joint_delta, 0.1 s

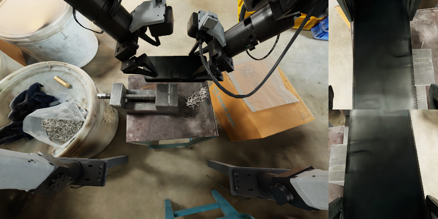R joints 22 101 82 -53 -40 -59, 314 -62 155, -3 68 -73, 100 -1 -4, 81. L joints -28 103 94 -62 31 57, 315 46 184, 0 -59 -81, -100 0 0, 97. Camera 88 4 445, 30 4 -95, 5 -100 -2

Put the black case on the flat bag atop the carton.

R501488511504481498459 L507495508461473507501
